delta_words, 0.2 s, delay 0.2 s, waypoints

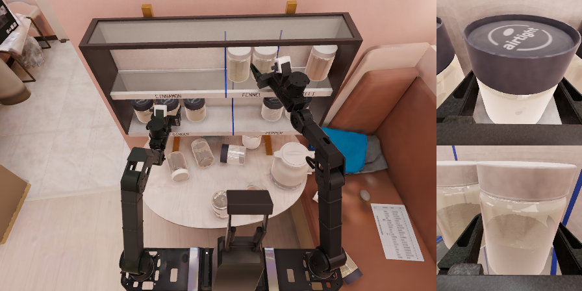R 142 582 743, -41 -13 90, 91 0 41, 79. L -225 795 741, 10 3 99, 100 0 -10, 85. Camera 1320, -2 82 57, 100 3 0

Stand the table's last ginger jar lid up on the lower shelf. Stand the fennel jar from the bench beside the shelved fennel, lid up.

R right 0 tipaway 0 open 12 L right 0 tipaway 0 open 13
